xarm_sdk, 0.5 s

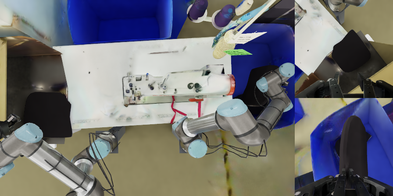R 410 -842 109, -16 -34 -93, 38 84 -37, 10. L 190 631 517, 11 13 -99, -77 64 0, 45. Camera 293 3 1459, 2 0 -100, 0 -100 0
right.set_servo_cartesian([410.4, -842.4, 109.2, -158.0, -0.1, 155.5])
right.set_gripper_position(93)
left.set_servo_cartesian([189.8, 630.8, 516.5, 179.9, 9.8, -130.0])
left.set_gripper_position(441)

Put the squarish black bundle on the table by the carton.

right.set_servo_cartesian([373.3, -785.6, 313.2, -154.0, 1.0, 188.0])
right.set_gripper_position(3)
left.set_servo_cartesian([189.6, 631.1, 516.7, 179.9, 9.8, -129.9])
left.set_gripper_position(436)
